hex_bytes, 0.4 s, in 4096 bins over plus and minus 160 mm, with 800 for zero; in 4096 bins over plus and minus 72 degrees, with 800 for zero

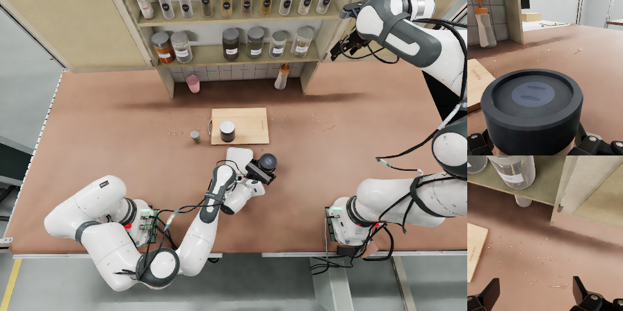R 447 637 691, -6 98 18, 94 0 33, 84. L 171 997 340, 61 36 71, 76 0 -65, 84. Camera 1048, -1 93 36, 100 1 0

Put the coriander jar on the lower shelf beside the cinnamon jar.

7F78018098008008000007FA7FF8138068037FA4C7
